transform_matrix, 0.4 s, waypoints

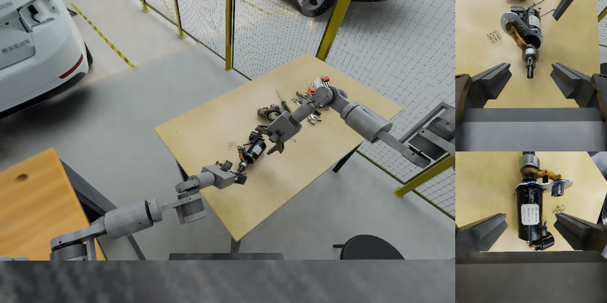R 675 -156 88, 6 46 -89, 54 73 41, 74. L 552 -39 84, 54 -43 -72, -56 -82 7, 65. Base. Camera 108 -1 869, 57 0 -82, 0 -100 0
right matrix: -0.838 0.543 0.058 0.675 0.506 0.732 0.456 -0.156 0.204 0.411 -0.888 0.088; gripper: 0.074
left matrix: 0.623 -0.564 0.542 0.552 -0.368 -0.823 -0.432 -0.039 0.690 0.070 -0.720 0.084; gripper: 0.065
base: 0.000 0.000 0.000

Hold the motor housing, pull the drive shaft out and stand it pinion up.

right matrix: -0.842 0.537 0.056 0.673 0.502 0.742 0.444 -0.137 0.197 0.402 -0.894 0.045
left matrix: 0.613 -0.575 0.542 0.586 -0.381 -0.816 -0.434 -0.059 0.692 0.059 -0.719 0.053; gripper: 0.066
